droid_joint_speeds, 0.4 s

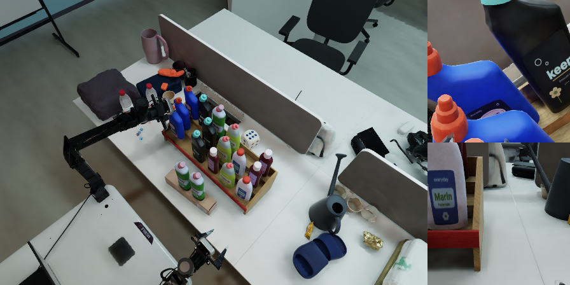R joints 1 3 0 3 2 -1, 249 -309 175, 100 -3 -3, -3 -100 2, 88. L joints -6 86 82 -12 1 35, 495 253 337, 94 -12 -32, -28 -80 -53, 30. Camera 46 -476 1364, 37 37 -85, 71 -70 1

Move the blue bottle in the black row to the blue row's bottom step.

[0.00, 0.00, 0.00, 0.00, 0.00, 0.00, 0.00, 0.14, -0.05, -0.29, 0.27, 0.15, 0.04, 1.00]
